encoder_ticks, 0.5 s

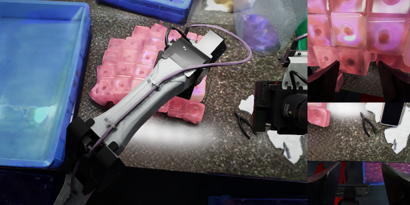R joints -8 77 86 -69 -2 -9, 282 -266 240, 49 -3 -87, 2 -100 5, 72. L joints -40 135 133 -75 -27 -24, 403 -26 123, 45 21 -87, -15 -94 -30, 69. Camera 111 -11 705, 38 2 -92, 6 -100 0
1962,2926,3026,1261,2023,1946,72,1593,3583,3565,1192,1746,1774,69

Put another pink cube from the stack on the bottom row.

1955,2920,3045,1248,1986,1944,72,1588,3589,3583,1161,1726,1771,70
